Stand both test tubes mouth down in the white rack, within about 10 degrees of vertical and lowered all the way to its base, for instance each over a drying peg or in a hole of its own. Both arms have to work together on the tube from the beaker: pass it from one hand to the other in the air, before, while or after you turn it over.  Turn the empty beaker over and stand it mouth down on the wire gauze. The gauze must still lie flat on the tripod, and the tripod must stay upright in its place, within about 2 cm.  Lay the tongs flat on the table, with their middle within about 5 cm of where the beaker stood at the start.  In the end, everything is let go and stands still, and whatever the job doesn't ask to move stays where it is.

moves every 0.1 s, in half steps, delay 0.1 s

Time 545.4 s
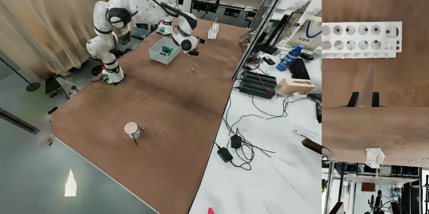C555 R581639524542536583410507543055e445567466 L658647690500600500473500404019e544547714

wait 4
L505506497
L505510495
L513522491
L517532488
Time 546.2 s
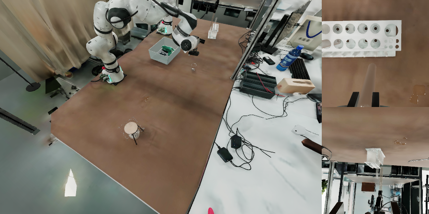C555 R581639524542536583410507543055e445567466 L657647690500600500473500404019e544547714

L524540485
L529546485
L528542486
L528536488
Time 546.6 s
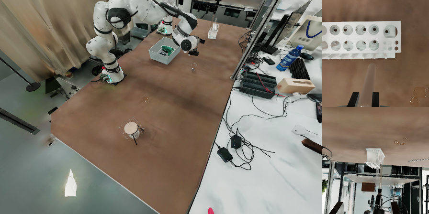C555 R581639524542536583410507543055e445567466 L658650689500600500473500404019e545547713

L523528491
L521520491
L520514493
L518510492
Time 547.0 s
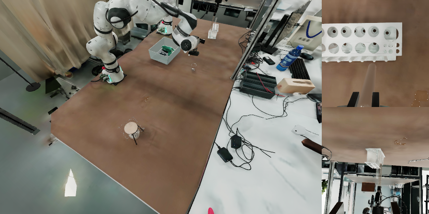C555 R581639524542536583410507543055e445567466 L658653689500600501473501404019e547548712

L518510492
L518510492
L518510492
L518510492
L517508492
L514506493
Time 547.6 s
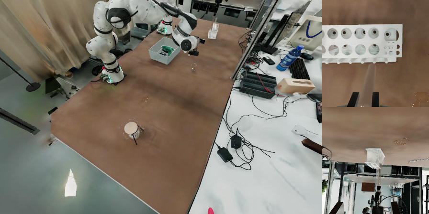C555 R581639524542536583410507543055e445567466 L659654689500600501473501404019e548548712

L510502494
L508500494
L505498495
L503496495
